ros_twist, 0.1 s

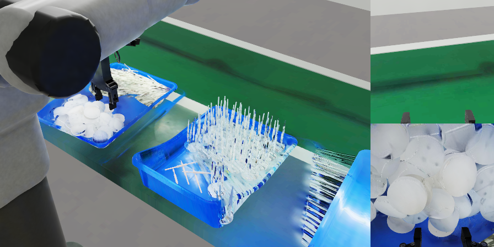R 356 114 42, 1 0 -100, 12 99 0, 50. L 561 223 105, 94 -14 -32, -15 -99 -1, 70. Camera -206 -564 634, 63 47 -62, 60 -80 1

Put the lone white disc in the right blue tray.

right_twist: {linear: {x: -0.008, y: 0.001, z: -0.011}, angular: {x: 0.00, y: 0.03, z: 0.01}}
right_gripper: {position: 0.051}
left_twist: {linear: {x: 0.000, y: 0.000, z: 0.000}, angular: {x: 0.00, y: 0.00, z: 0.00}}
left_gripper: {position: 0.070}
